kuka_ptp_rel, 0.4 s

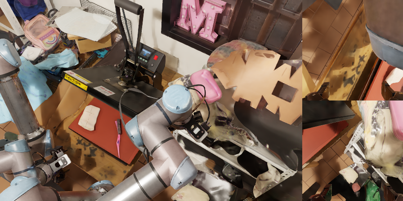R joints 62 -115 100 -88 -86 110, 390 -335 428, 23 -4 -97, 67 -72 19, 87. L joints -40 -125 145 -78 -66 -74, 130 85 132, 62 11 -78, 68 44 60, 87. Camera -34 -444 1318, 45 26 -85, 50 -87 0

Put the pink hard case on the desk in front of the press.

R: PTP_REL {A1 6.32, A2 14.42, A3 -11.36, A4 -2.90, A5 -6.25, A6 3.04}
R: GRIP(87.6)
L: PTP_REL {A1 -6.52, A2 10.45, A3 0.90, A4 -5.74, A5 0.28, A6 10.62}
L: GRIP(87.6)
